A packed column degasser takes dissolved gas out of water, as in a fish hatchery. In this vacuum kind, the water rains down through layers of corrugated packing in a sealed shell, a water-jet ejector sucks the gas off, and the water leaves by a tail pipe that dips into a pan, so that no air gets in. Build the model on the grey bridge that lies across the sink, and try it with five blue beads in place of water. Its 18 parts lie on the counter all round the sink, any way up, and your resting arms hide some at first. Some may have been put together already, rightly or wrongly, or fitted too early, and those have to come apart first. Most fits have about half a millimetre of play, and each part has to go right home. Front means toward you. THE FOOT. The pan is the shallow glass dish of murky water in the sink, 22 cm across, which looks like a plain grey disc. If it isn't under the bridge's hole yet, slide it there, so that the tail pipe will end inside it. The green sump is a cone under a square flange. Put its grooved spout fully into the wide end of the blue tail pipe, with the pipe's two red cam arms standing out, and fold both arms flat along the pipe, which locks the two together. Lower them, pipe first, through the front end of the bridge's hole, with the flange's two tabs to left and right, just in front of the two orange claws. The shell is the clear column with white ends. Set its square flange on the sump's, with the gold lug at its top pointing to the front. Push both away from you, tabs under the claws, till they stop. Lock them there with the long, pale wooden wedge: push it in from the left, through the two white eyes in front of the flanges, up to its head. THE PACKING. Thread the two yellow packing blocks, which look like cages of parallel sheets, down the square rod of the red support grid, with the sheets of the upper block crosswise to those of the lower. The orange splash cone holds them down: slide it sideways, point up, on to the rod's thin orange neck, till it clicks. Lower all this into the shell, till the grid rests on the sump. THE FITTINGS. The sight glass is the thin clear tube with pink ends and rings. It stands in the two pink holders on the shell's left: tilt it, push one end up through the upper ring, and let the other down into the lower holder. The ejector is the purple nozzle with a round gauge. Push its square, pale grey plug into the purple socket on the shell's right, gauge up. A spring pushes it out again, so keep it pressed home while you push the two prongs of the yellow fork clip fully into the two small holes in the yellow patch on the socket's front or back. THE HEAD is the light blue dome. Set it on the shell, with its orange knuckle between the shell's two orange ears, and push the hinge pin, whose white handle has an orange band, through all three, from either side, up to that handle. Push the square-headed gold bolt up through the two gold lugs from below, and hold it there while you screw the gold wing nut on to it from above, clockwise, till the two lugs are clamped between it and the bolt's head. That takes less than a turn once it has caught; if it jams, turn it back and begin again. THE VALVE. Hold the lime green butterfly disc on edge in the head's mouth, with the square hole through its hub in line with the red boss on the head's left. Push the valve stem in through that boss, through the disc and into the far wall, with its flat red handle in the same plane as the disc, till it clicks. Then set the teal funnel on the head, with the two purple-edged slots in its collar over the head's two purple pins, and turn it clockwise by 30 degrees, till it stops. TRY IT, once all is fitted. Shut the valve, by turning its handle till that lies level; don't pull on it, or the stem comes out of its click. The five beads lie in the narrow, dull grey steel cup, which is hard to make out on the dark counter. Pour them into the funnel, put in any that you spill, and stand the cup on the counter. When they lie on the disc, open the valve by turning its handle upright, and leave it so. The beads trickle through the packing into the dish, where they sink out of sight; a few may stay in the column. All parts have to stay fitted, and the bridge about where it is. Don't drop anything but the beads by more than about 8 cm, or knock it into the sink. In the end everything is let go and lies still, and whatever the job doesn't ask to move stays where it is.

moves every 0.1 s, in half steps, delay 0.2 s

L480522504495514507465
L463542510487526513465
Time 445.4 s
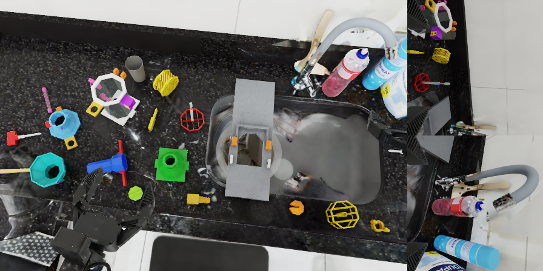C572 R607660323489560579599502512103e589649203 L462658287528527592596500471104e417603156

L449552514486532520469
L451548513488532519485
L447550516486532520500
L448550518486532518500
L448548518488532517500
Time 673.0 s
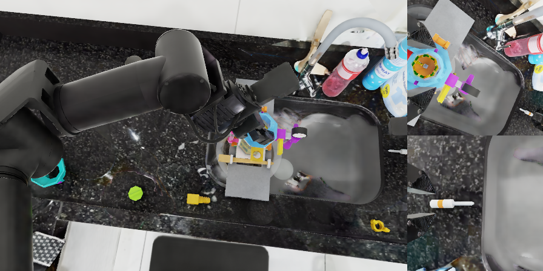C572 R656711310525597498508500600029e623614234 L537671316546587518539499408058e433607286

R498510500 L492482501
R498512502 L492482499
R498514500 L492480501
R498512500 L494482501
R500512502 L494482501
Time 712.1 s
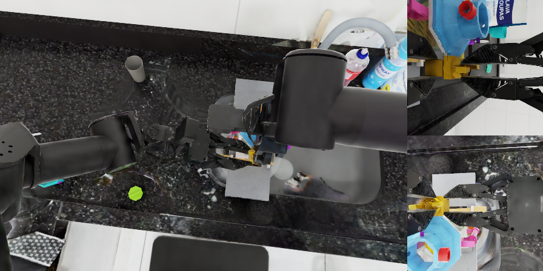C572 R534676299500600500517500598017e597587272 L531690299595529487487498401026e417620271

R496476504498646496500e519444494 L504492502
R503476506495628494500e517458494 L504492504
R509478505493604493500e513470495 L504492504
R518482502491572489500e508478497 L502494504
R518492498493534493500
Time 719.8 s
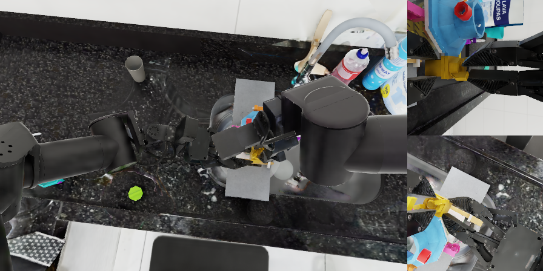C572 R536674300501600501468499595018e604583268 L532688300595528487487499401026e417620271

R491500495498536502500
R492500497498536502500
R491502495498538502500
R489502495498538500500
R494492503502542500500e467440526
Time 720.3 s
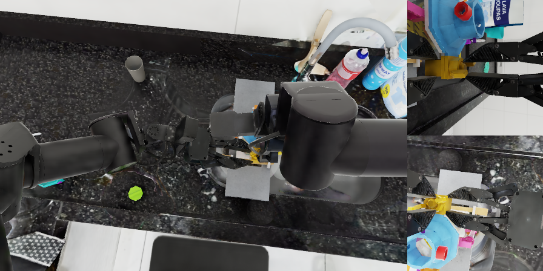C572 R536673300501600502498499600018e601592269 L532688300595528487487499401026e417620271

R496488502502548498500e470452521
R496486502502554500500e475474515
R496486502500558500500e483478510
R494486503500558500500
R494488505498556500500
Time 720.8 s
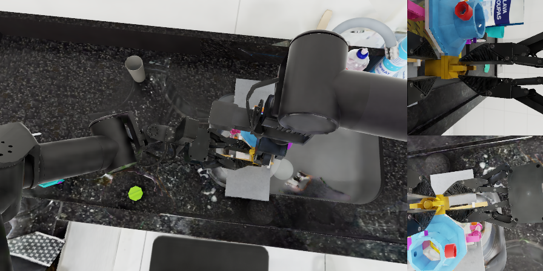C572 R535675299500600502528498596018e596585273 L532689299595528487486499401026e417620271

R498494504498552498500e500454502
R507500509502544496500e504456500
R511498509504538496500
R508500503502536498500
R506500501500536498500
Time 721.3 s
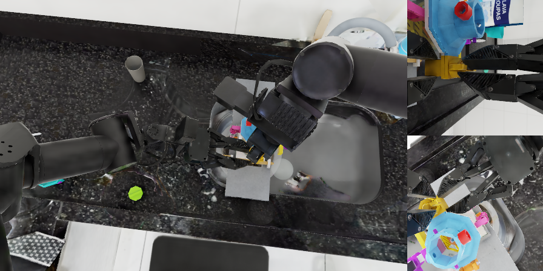C572 R533674299500600501566499575018e596579273 L532688299595528487486499401026e417620271

R506500499500520498500
R506500499
R506500499
R506500499
R506500499
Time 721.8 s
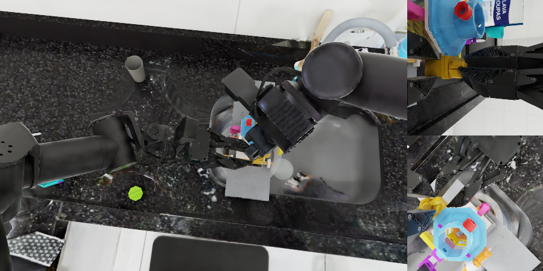C572 R533674300501600501579499562018e598577272 L532688299595528487486499401026e417620271

R506500499
R506500499
R506500499
R508496497498486500500
R510492497496472500500
R508484499498466498500
R504480500500466498500
R500486498500440500500
R490492499498414502500
R485496490496400502500e498472500
